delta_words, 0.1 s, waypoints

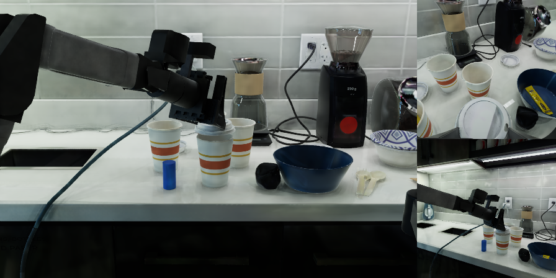R 0 225 881, 53 36 77, 83 0 -56, 67. Camera 374, 0 28 96, 100 0 0

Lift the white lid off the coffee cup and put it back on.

R right 0 tipaway 0 close 3
